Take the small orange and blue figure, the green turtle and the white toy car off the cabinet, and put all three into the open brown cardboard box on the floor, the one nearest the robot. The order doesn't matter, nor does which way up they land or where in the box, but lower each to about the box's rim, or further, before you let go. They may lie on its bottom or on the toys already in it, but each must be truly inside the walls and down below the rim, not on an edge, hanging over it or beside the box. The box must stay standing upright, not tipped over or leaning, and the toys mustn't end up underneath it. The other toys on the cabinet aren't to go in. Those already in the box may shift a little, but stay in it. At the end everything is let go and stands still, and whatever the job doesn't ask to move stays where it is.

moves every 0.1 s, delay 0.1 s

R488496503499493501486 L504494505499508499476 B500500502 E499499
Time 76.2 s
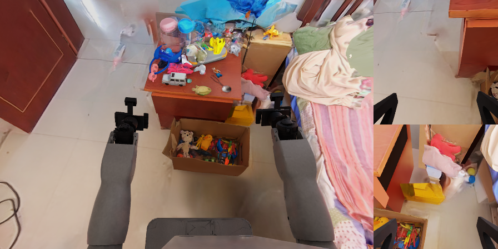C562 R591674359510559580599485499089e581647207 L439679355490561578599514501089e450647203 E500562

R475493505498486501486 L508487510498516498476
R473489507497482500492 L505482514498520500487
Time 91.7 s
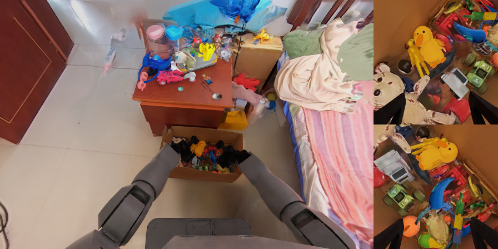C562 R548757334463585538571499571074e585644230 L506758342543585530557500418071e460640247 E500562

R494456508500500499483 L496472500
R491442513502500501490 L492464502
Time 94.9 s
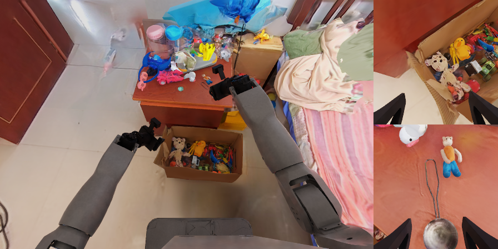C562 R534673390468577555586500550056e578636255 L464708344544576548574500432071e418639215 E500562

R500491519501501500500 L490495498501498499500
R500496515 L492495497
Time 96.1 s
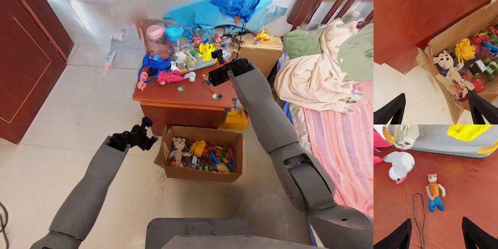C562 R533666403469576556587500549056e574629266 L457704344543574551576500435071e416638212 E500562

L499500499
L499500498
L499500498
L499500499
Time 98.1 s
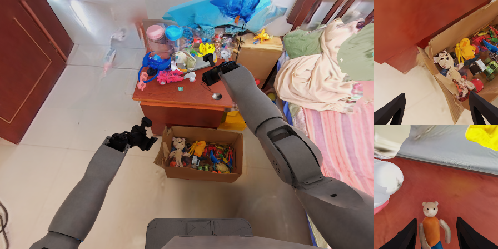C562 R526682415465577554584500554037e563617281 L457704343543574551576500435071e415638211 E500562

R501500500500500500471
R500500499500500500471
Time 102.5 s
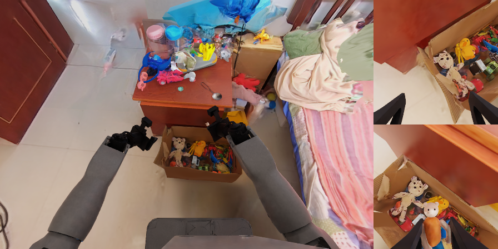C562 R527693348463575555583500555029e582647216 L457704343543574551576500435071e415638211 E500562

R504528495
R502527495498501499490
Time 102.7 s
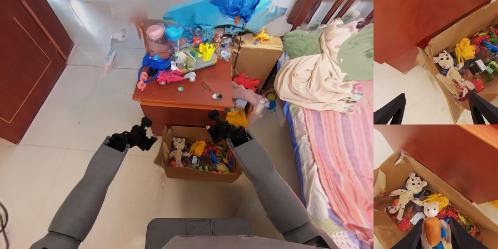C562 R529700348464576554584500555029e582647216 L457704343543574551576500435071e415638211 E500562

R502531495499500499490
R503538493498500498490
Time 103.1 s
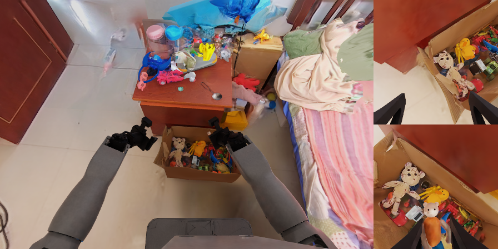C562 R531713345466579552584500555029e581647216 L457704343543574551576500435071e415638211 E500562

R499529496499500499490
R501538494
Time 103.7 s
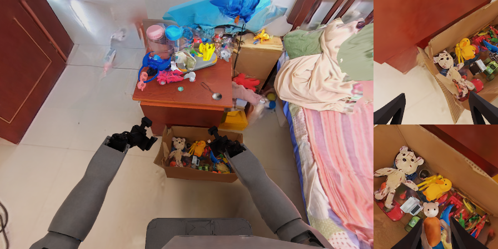C562 R533730342468580550584500555029e579647218 L457704343543574551576500435071e415638211 E500562

R499526495
R499525496498500499490
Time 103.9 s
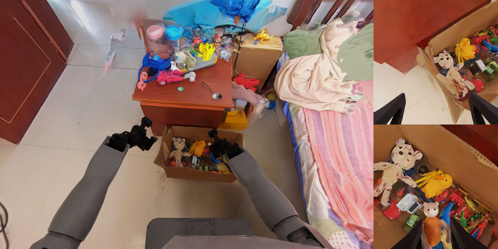C562 R534737341468582548584500555029e577647219 L457704343543574551576500435071e415638211 E500562

R500529498
R500534497499501499490
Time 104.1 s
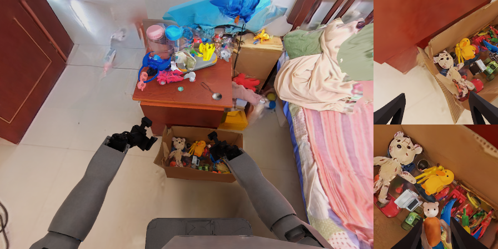C562 R535742340469582548584500555029e576647221 L457704343543574551576500435071e415638211 E500562

R499525496
R497520497498500499490
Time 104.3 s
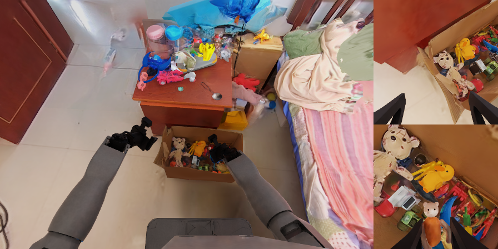C562 R536749339470583547584500554029e574646223 L457704343543574551576500435071e415638211 E500562

R497518499
R498516501
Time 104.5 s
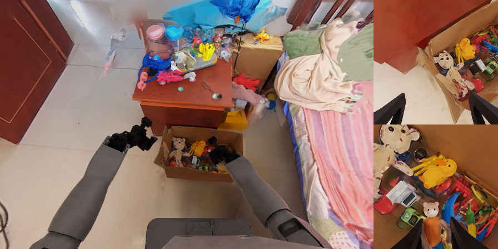C562 R536753338470584546584500554029e573646225 L457704343543574551576500435071e415638211 E500562

R497513501
R497511499
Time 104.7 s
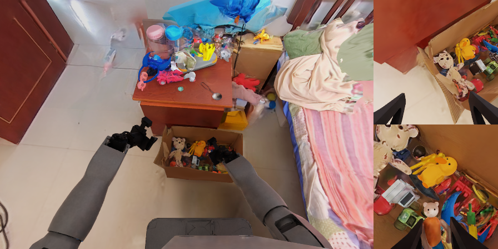C562 R536756338470584546584500554029e572646227 L457704343543574551576500435071e415638211 E500562

R496509499499500499490
R496507500
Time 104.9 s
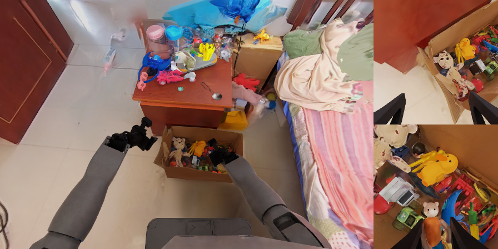C562 R536758337471584545584500554029e571645229 L457704343543574551576500435071e415638211 E500562

R496506501
R496505502
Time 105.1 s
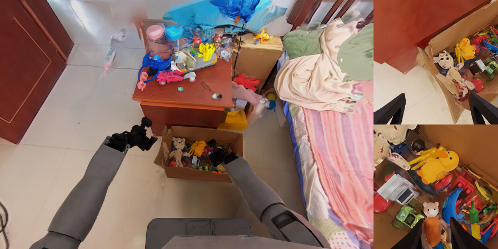C562 R536760337471585545584500554029e570645230 L457704343543574551576500435071e415638211 E500562

R497506500
R497504500
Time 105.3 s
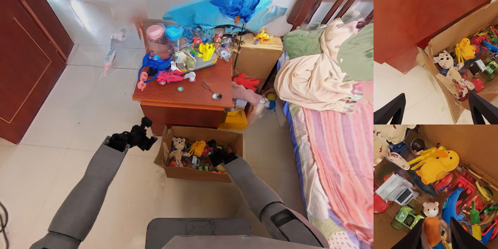C562 R537761337471585545584500554029e569645231 L457704343543574551576500435071e415638211 E500562

R496502501500500500529
R495500502500500500529
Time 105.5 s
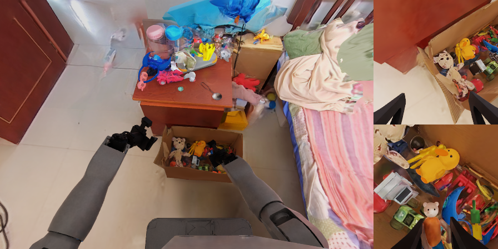C562 R537762336471585545584500554030e569645231 L457704343543574551576500435071e415638211 E500562

R495498502500500500526
R495498502500500500507
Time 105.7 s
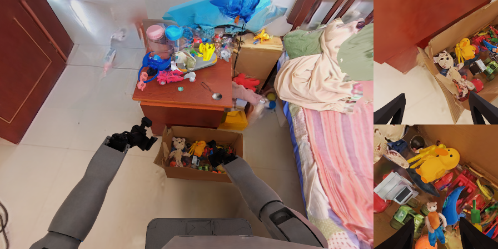C562 R537762336471585544584500554050e569645232 L457704343543574551576500435071e415638211 E500562

R497500501
R497499501
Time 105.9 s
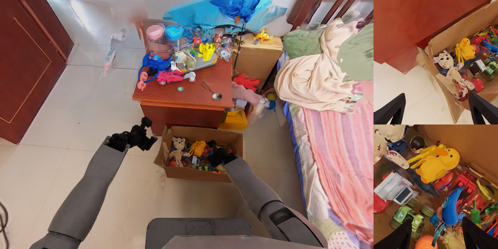C562 R536762337471585544584500554056e569645232 L457704343543574551576500435071e415638211 E500562

R497499501
hold
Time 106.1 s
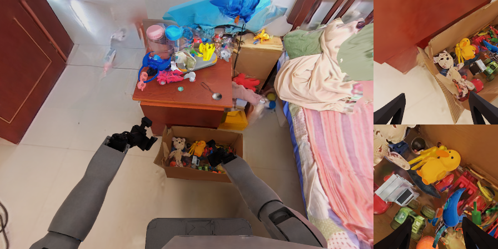C562 R536762337471585544584500554056e568645232 L457704343543574551576500435071e415638211 E500562

hold
hold
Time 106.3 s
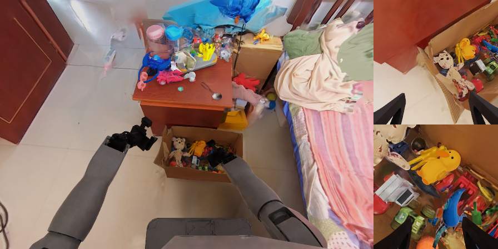C562 R536762337471585544584500554056e568645232 L457704343543574551576500435071e415638211 E500562

hold
R502482499
R503478499
R505464499
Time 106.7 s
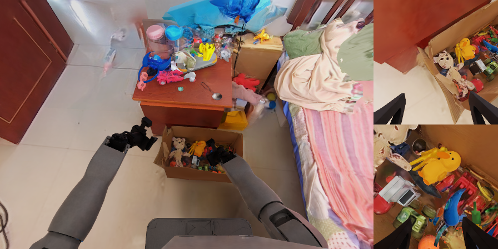C562 R534758338471585545584500554056e569645230 L457704343543574551576500435071e415638211 E500562

R514459492502500501500
R515450490505499503500
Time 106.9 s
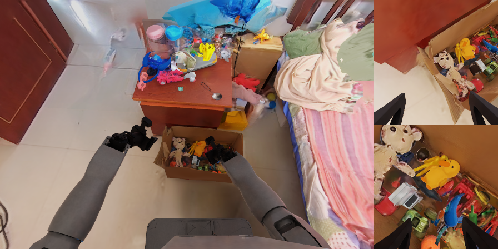C562 R533750338470584545584500555056e573646224 L457704343543574551576500435071e415638211 E500562

R517451487506500504500
R516451486506500505500
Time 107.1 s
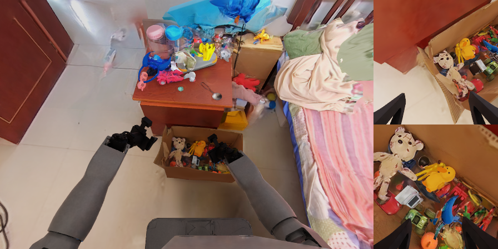C562 R535739337468581549583499555056e578647216 L457704343543574551576500435071e415638211 E500562

R515451485507500505500
R515451483507500505500
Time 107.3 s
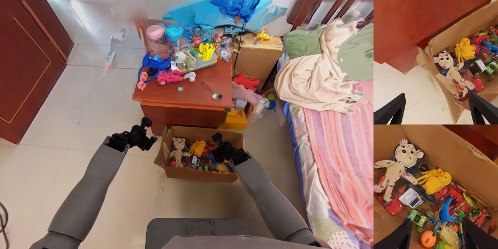C562 R538729335466578553583500555056e583647209 L457704343543574551576500435071e415638211 E500562

R511472487503500503500
R506493491
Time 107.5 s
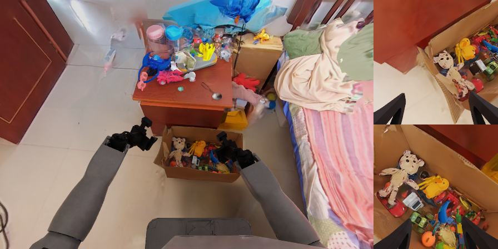C562 R540720333463574557584499555056e587646203 L457704343543574551576500435071e415638211 E500562

R504503497
hold
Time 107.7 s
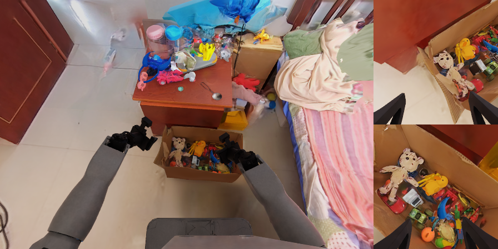C562 R542719331464575556584500555056e589646201 L457704343543574551576500435071e415638211 E500562

hold
hold
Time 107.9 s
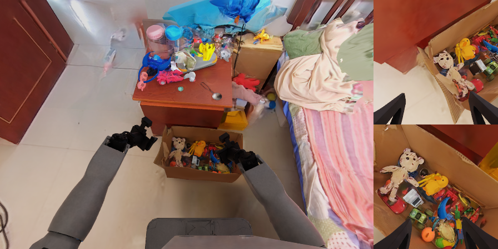C562 R542719331464574556584500555056e589646201 L457704343543574551576500435071e415638211 E500562

hold
hold
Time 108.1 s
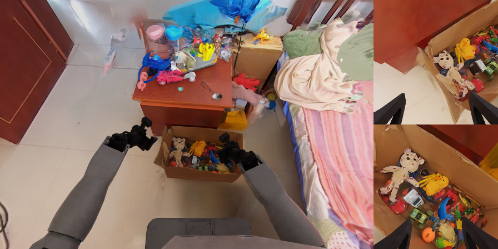C562 R542719331463574556584500555056e589646201 L457704343543574551576500435071e415638211 E500562

hold
hold
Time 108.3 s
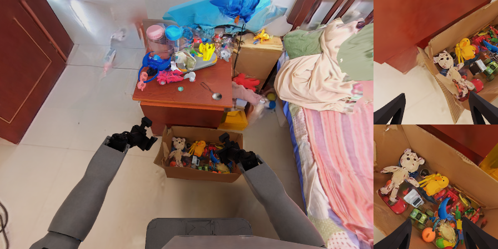C562 R542719331463574556584500555056e589646201 L457704343543574551576500435071e415638211 E500562

hold
hold
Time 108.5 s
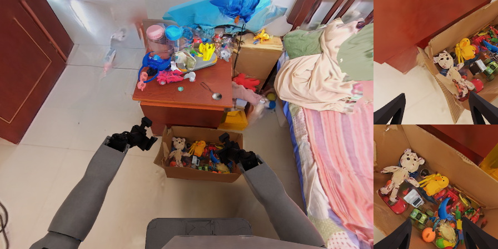C562 R542719331463574556584500555056e589646201 L457704343543574551576500435071e415638211 E500562

hold
hold
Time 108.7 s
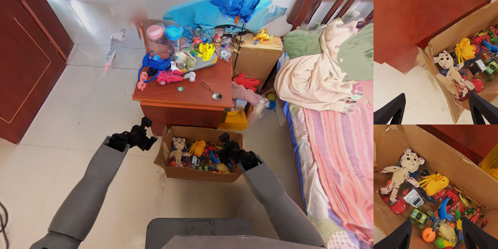C562 R542719331463574556584500555056e589646201 L457704343543574551576500435071e415638211 E500562

hold
hold
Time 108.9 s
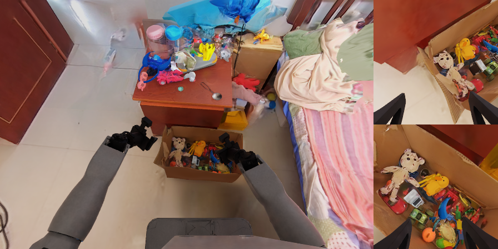C562 R542719331463574556584500555056e589646201 L457704343543574551576500435071e415638211 E500562

done
